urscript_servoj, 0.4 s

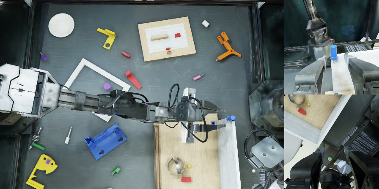R joints 50 -14 7 -5 99 105, -205 -276 277, 9 4 -99, 57 -82 2, 34. L joints -5 36 -1 -2 -35 2, -49 -217 187, -7 -100 -1, -100 7 -1, 32. Camera -122 3 857, 20 0 -98, 1 -100 0
servoj([0.8659, -0.2433, 0.1186, -0.0937, 1.7220, 1.8318]) # right
rq_move(112) # right
servoj([-0.0801, 0.6277, -0.0174, -0.0327, -0.6045, 0.0307]) # left
rq_move(122) # left

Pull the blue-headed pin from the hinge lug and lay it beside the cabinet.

servoj([0.8679, -0.2500, 0.1140, -0.0979, 1.7216, 1.8316]) # right
rq_move(116) # right
servoj([-0.0778, 0.6400, -0.0444, -0.0333, -0.5907, 0.0301]) # left
rq_move(129) # left
